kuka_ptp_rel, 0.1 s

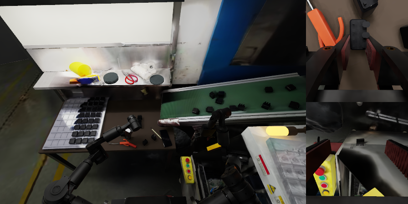R joints -70 61 125 -111 45 142 15, 438 -433 106, 0 0 -100, 2 -100 0, 86. L joints 18 88 -48 -60 -44 109 -128, 528 188 31, 8 19 -98, 91 -42 0, 23. Camera -59 -26 1216, 64 -1 -77, -3 -100 -1

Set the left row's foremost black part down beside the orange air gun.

L: PTP_REL {A1 -0.01, A2 -0.01, A3 0.01, A4 0.14, A5 0.00, A6 0.00, A7 -0.05}
L: GRIP(15.6)
